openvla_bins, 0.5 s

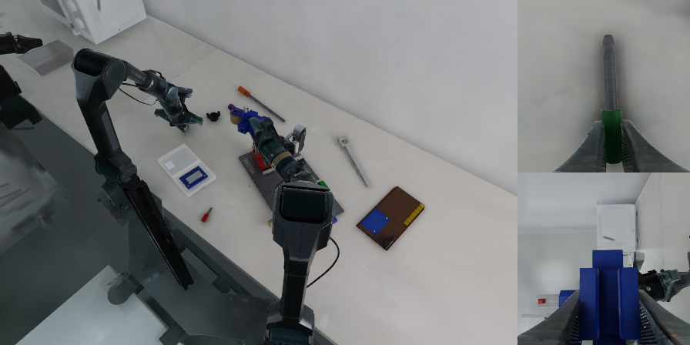R -11 -125 932, -51 -69 51, 1 59 81, 34. L -261 -160 1204, 8 36 93, 96 21 -16, 12. Camera 907, 0 -58 -81

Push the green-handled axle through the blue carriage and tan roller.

128 128 128 128 128 128 0 138 117 101 140 139 187 0
